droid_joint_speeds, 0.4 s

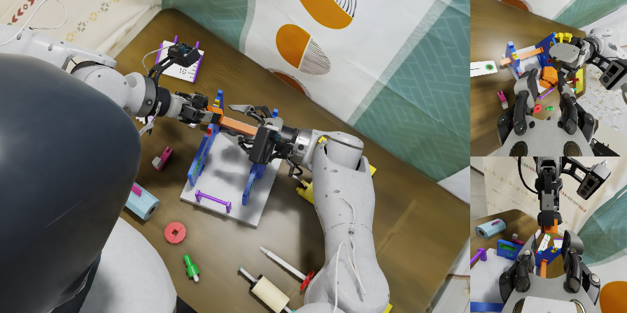R joints -21 -68 0 -46 -88 -35 -75, 433 30 223, -24 97 5, 86 19 47, 51. L joints -10 -35 23 -122 -49 26 2, 418 64 236, 49 -56 -67, -14 -80 58, 35. Camera 113 -203 1105, 28 19 -94, 55 -83 0

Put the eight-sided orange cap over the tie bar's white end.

[-0.02, -0.02, 0.02, -0.07, 0.04, 0.00, 0.11, 0.58, 0.00, 0.00, 0.00, 0.00, 0.00, 0.00, 0.00, 1.00]
